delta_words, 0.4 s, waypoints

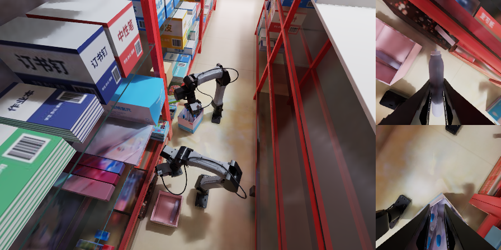R 46 914 762, 20 91 -37, -93 6 -37, 27. L -102 971 378, -34 94 -2, -36 -11 93, 22. Camera 1130, 0 80 59, 100 0 0

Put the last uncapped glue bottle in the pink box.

R left 5 down 20 away 46 tipaway 10 ccw 6 tipleft 6 close 1 L left 23 down 5 near 51 tipaway 5 ccw 19 tipright 2 close 5
